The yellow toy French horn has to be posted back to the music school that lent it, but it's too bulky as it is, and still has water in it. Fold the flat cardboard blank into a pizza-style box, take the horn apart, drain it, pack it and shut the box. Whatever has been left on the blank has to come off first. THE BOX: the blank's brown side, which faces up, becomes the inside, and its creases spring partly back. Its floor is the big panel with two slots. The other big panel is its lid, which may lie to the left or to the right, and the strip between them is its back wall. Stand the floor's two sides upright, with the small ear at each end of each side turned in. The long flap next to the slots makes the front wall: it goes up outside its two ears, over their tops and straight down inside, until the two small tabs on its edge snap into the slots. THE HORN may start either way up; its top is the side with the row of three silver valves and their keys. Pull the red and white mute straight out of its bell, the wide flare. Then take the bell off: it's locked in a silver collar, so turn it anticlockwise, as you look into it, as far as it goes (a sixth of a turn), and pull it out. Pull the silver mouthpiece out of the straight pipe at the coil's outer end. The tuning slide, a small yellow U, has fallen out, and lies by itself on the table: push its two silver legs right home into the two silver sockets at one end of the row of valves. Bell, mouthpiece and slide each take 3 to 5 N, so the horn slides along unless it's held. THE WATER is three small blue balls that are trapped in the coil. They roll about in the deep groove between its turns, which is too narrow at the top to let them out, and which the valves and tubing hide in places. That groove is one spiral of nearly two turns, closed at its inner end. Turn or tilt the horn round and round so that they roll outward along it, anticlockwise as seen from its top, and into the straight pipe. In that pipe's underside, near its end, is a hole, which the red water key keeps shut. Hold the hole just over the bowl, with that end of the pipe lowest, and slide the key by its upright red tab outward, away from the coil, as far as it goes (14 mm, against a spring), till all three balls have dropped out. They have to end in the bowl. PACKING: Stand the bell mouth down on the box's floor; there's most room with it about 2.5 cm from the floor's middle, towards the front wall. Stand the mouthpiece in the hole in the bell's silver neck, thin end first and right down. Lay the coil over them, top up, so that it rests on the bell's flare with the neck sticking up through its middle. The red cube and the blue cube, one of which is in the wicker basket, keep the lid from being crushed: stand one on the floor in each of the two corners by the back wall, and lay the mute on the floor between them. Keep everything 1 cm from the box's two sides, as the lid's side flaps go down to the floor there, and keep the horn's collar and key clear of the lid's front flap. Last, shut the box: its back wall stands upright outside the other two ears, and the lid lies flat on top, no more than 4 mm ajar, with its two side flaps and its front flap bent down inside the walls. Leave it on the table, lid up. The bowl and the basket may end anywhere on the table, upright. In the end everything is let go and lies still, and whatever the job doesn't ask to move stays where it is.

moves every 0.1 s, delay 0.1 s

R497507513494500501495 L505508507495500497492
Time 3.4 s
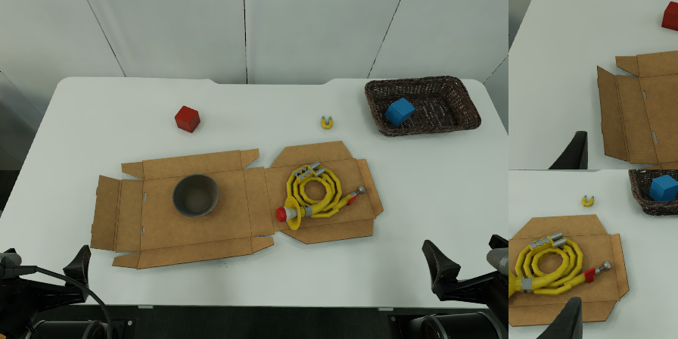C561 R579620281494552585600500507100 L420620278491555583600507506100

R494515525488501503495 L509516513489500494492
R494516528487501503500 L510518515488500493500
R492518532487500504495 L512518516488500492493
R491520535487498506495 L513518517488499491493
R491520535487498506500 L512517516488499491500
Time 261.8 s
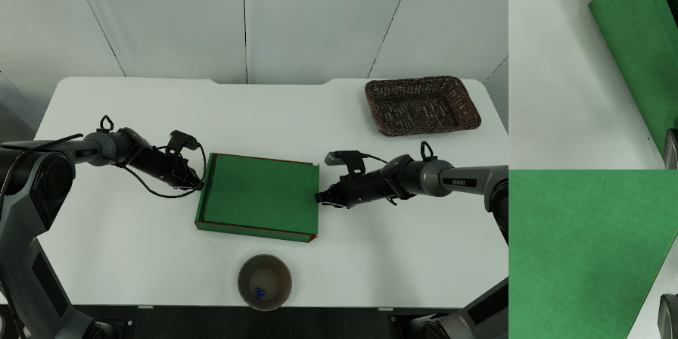C561 R542679324457588519589537528000 L465679334550586505574460446000

R483500500 L505502494
R482499501 L504502495
R486500499 L503501495
R485498499 L503500495
R483497498 L503500496
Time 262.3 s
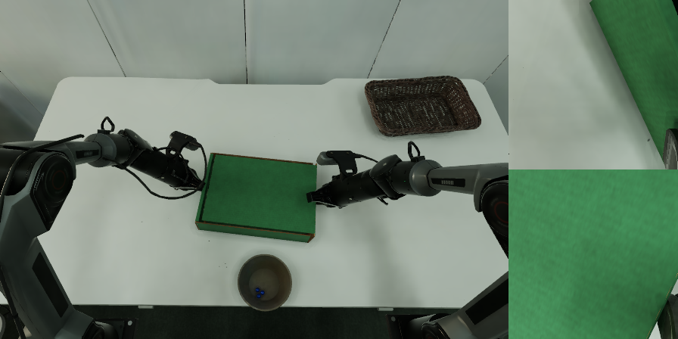C561 R538680325459589520590536525000 L465680334550586506575460448000

R481497498500497502500 L503500496
R480496498500497502500 L503500496
R480496498499497502500 L503500496
R479496498499497502500 L503500496
R479495497499496503500 L503500496
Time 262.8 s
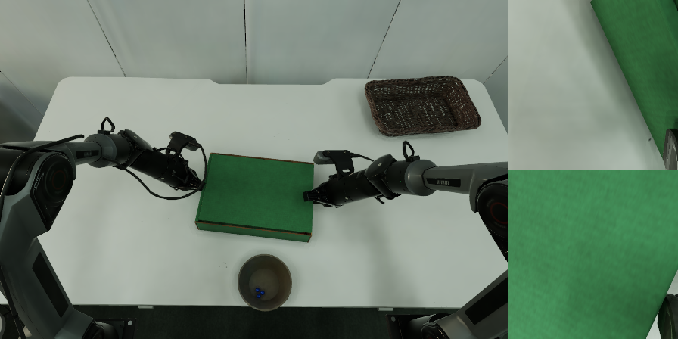C561 R537680325460589520590535524000 L465680334550587506576460448000

R480495496499496503500 L503499496
R480495495499495503500 L504499496
R480495495499495503500 L504499496
R480495495500495503500 L504499496
R480495495500495503500 L504499496
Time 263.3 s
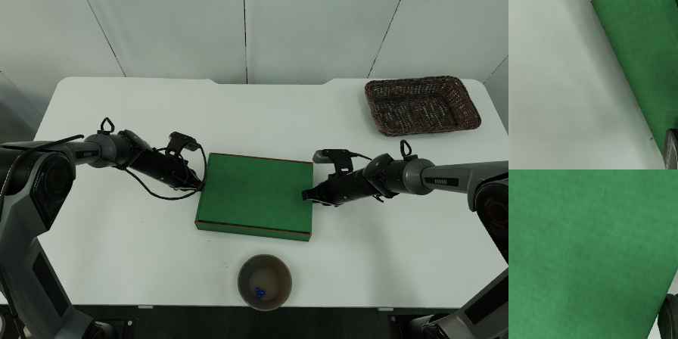C561 R537680326461590520591534523000 L465680334550587506576460448000

R480495494500495503500 L504499496
R481495494499495504500 L504499496
R481495494499495504500 L504499496
R492495494499496503500 L496498499499501499500
R503496495499498501500 L487497502500500500500
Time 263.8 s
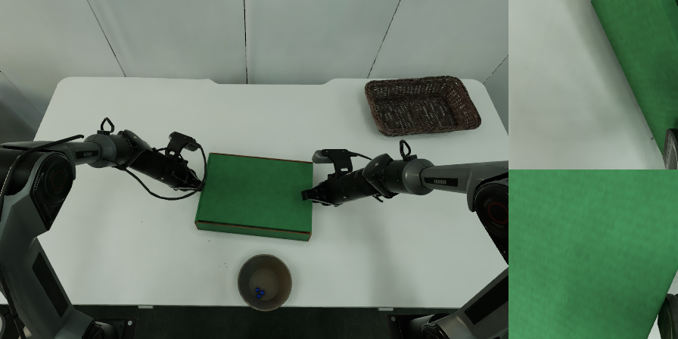C561 R537680326461590521591534524000 L465680334550587506576460448000

R513490494499499501518 L477486503500500500532
R522484494499500500518 L468476505500500501532
R521485493499500500512 L470474506501500501522
R526475489498500500540 L466466510503499502538
R532464486498499500540 L460460515504498502535
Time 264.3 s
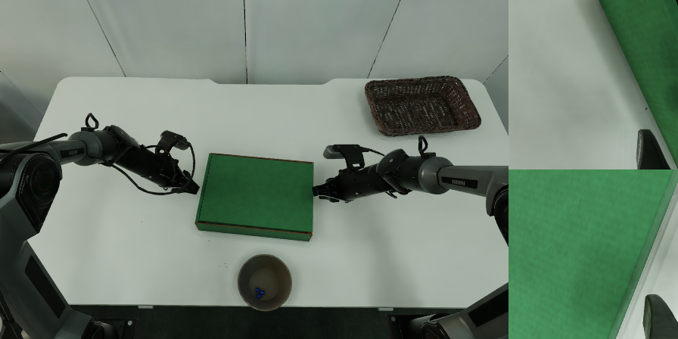C561 R542676327461589522591533524016 L460676331551586501574457448030

R539455485498499500540 L453455517504497503540
R541452485497498500540 L450452516504497503537
R527467488498498500537 L462466513504497503525
R512482491498498500520 L474480511504497503508
R501495492498499501506 L483490510503497503500
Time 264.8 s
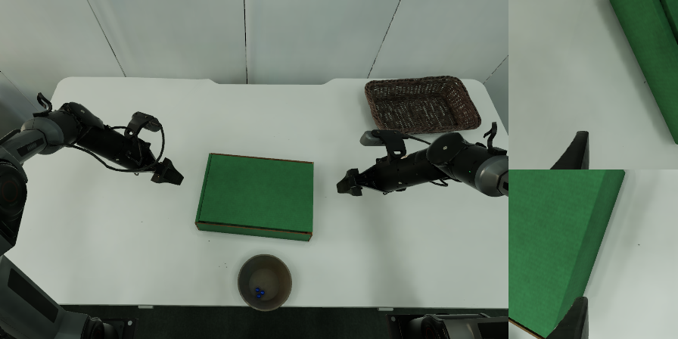C561 R557660324462590522591533524095 L448662334552585502573456447098

R498497495 L486493510504497503500
R498497496 L486493511504497503500
R498497496 L486494511504497503500
R498498497 L489495509504498502500
R498499498 L492496507503498502500
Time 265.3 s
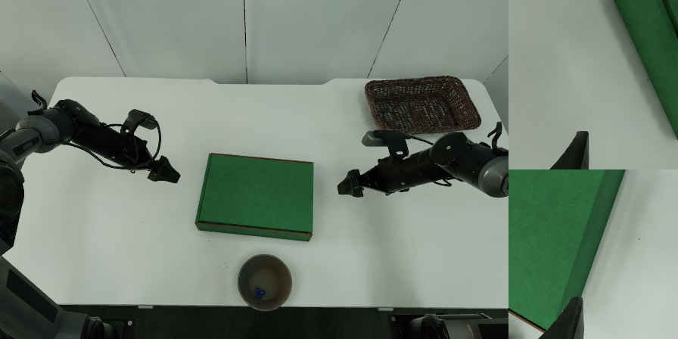C561 R558659323461590521591534524098 L446660335551586503574458447098

L495498504
L498499503
L499500502
hold
hold
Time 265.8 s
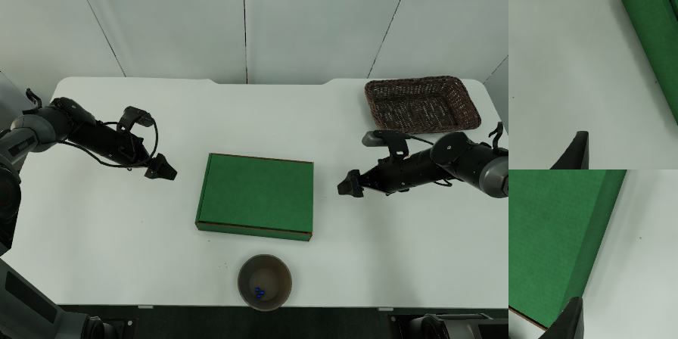C561 R558659323461590520591534524098 L445660336550587505575460448098

hold
hold
hold
hold
hold
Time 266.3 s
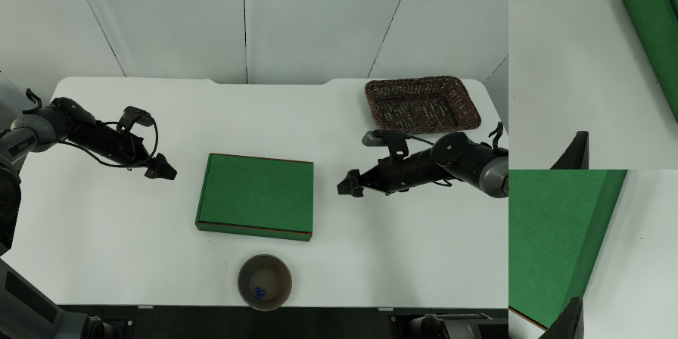C561 R557659323461590521591534524098 L445660336550587506575460448098

hold
hold
hold
hold
hold
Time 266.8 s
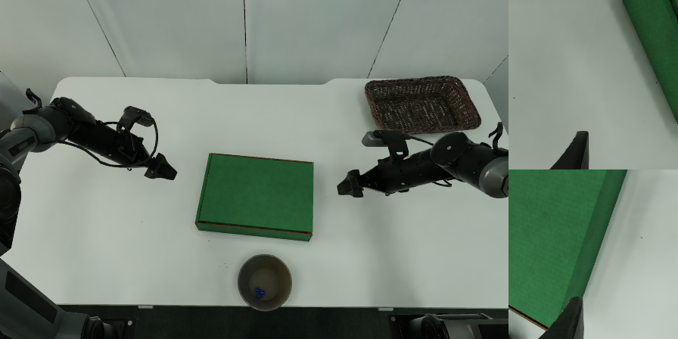C561 R557659323461590520591534524098 L445660336550587506575460448098

hold
hold
hold
hold
hold
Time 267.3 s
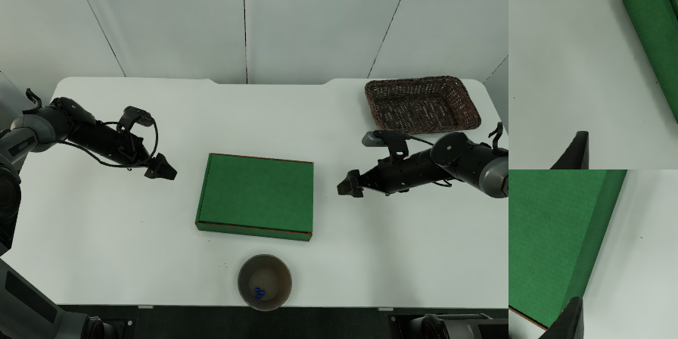C561 R557659323461590520591534524098 L445660336550587506575460448098

done
